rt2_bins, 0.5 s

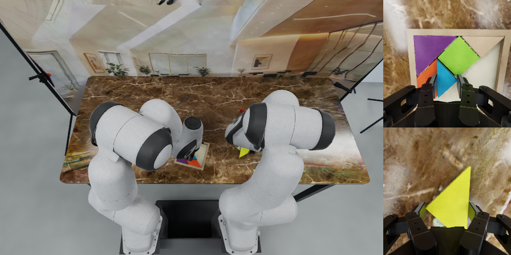R 365 -303 18, 0 0 -100, -88 -48 0, 65. L 313 -9 32, 0 0 -100, 97 -26 0, 30. Camera -139 9 1144, 48 -1 -88, -1 -100 1

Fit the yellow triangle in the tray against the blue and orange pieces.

0 128 128 133 128 128 127 184 129 130 128 128 128 127 131
